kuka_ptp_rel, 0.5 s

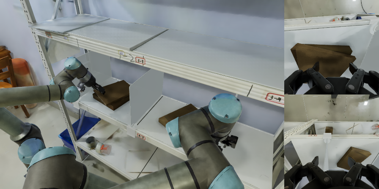R joints 45 -127 112 -95 -71 -40, 372 -410 216, 46 1 -89, 1 100 1, 88. L joints 69 -107 123 -135 -81 -13, 502 344 90, 50 -1 -87, 9 100 4, 88. Camera -161 -411 778, 68 43 -60, 53 -85 0

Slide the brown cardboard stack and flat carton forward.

L: PTP_REL {A1 0.64, A2 13.70, A3 -11.38, A4 -6.38, A5 -0.50, A6 1.19}
